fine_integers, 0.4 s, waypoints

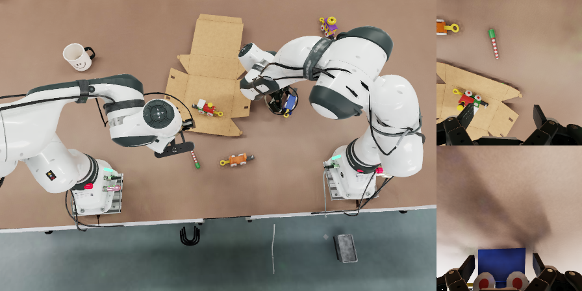R 283 -308 12, -29 -57 -76, 89 -45 0, 87. L 108 165 220, 26 5 -96, -16 99 1, 89. Camera -255 16 1139, 31 0 -95, -6 -100 -1
28278,-30825,1178,22626,13912,-8268,8679,10843,16516,22006,-2279,28675,439,8900

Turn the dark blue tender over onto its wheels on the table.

28145,-30911,1228,22629,13899,-8322,8298,10837,16512,22014,-2277,28689,431,8897
